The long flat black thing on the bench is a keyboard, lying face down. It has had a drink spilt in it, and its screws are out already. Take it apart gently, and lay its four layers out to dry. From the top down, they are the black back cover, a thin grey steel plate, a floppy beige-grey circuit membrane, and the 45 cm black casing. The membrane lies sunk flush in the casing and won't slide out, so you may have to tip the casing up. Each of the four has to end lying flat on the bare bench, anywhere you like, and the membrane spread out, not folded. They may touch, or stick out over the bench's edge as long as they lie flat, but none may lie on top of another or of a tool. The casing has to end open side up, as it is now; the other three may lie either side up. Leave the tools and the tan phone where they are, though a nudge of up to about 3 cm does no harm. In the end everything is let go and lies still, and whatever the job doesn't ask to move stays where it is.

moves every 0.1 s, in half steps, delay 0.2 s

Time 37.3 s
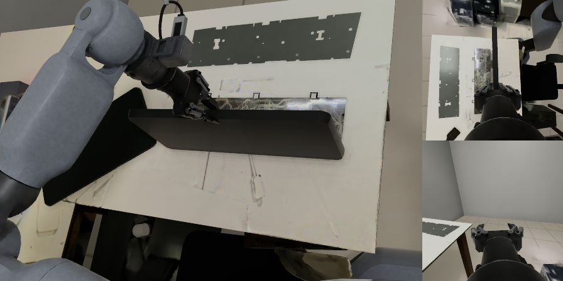C559 R559687353494522597600501506090e563687191 L419676326513598485482488402020e363594260

L501508496
L501508496
L501508494
L501508494
L501508496
L501508496
L501508494
L501508494
L501508496
L497498470514502497490
L492488447530502495490
L496490432533502492490
L506494432533504492490
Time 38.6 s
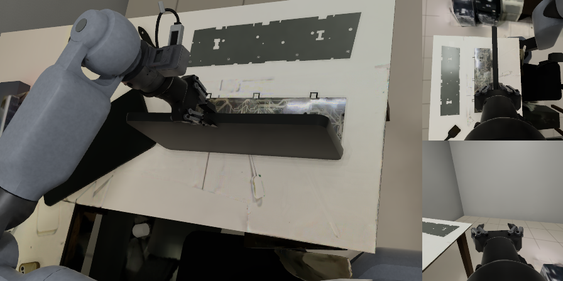C559 R559687353494522597600501506090e563687191 L417676322513599492483494402020e360597252

L507498438535504492490
L507502440537504491490
L508508442539504491490
L508512442539504491490
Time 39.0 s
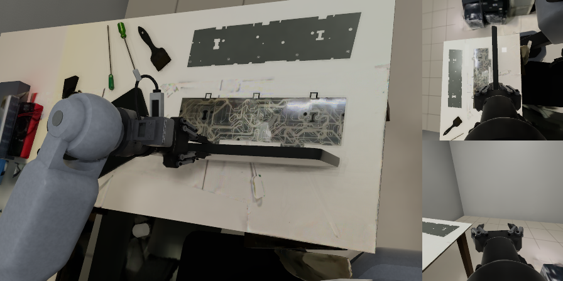C559 R559687353494522597600501506090e563687191 L414677310517598512484515402020e356609224

L508518444537502491490e591532306
L506522444537502491490e618514312
L503526440535502492490
L506528442535500490490
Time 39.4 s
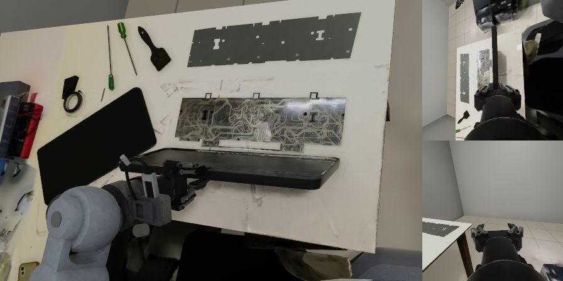C559 R559687353494522597600501506090e563687191 L412680298522588542484546413020e373623180

L508532446535500490490
L507534450535500490490
L506538456534500488490
L503540461536498487490e620508468
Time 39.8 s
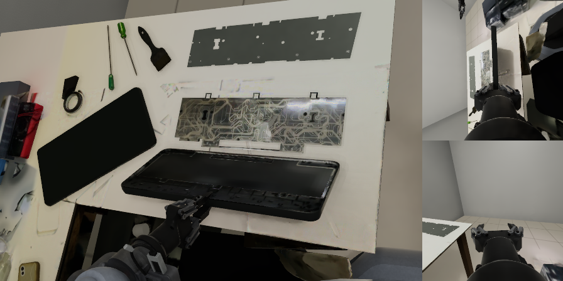C559 R559687353494522597600501506090e563687191 L410686287526572564485568429020e406626151

L502544465538498487490e565484480
L501548463536500487490
L502550467534500488490
L501552471534500488490e494524509
